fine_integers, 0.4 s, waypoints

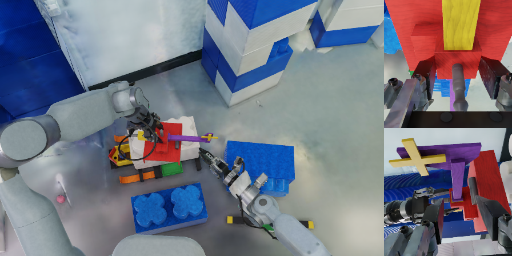R 460 -83 407, 66 75 -1, -2 0 -100, 39. L 511 63 415, -1 -34 -94, 100 -2 0, 44. Camera 52 -42 1570, 40 0 -92, 4 -100 2
45955,-8307,40747,-15057,5759,-5479,3908,51135,6292,41509,20496,20168,-3664,4398

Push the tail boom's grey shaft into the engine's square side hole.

45504,-8723,40820,-15075,5766,-5473,4018,49880,11549,42231,19755,21349,-2457,3008
